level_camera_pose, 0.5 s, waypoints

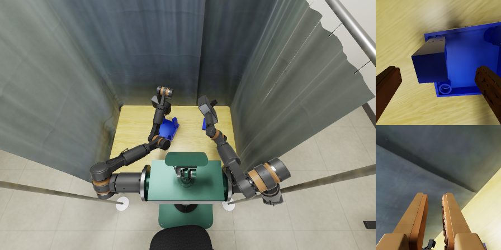R 120 786 592, 3 38 93, 55 77 -33, 10. L -184 1072 687, -5 100 4, 86 7 -51, 54. Camera 1233, 1 88 48, 100 -1 0
R530696398503538593555577467010 L454768422495600504586507449054

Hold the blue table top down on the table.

L451768421499600501593501463054
